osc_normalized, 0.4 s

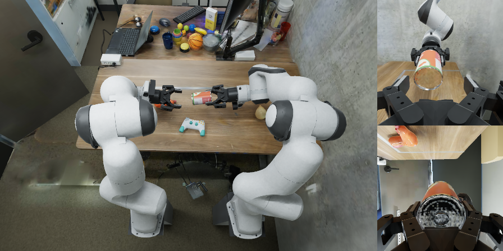R 509 -51 257, -4 99 -16, -100 -4 2, 63. L 486 91 278, 0 -99 -13, -100 0 -1, 85. Camera -125 44 1156, 46 0 -89, 1 -100 1

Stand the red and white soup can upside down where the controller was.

[-0.031, 0.027, 0.026, 0.121, 0.011, -0.003, 0.47, 0.048, -0.048, -0.017, -0.112, 0.008, -0.005, -1.00]
